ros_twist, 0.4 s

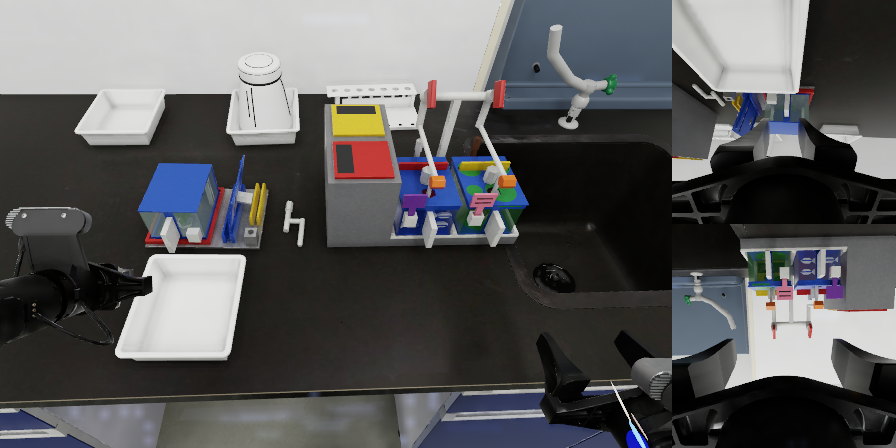R 178 -293 199, 97 4 -26, -3 100 2, 86. L 301 278 151, 70 -7 -71, 5 100 -5, 30. Camera 2 -3 604, 66 -3 -75, -2 -100 3

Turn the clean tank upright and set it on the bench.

right_twist: {linear: {x: 0.000, y: 0.000, z: 0.000}, angular: {x: 0.00, y: 0.00, z: 0.00}}
right_gripper: {position: 0.086}
left_twist: {linear: {x: 0.192, y: 0.008, z: -0.047}, angular: {x: 0.12, y: 0.38, z: 0.04}}
left_gripper: {position: 0.029}
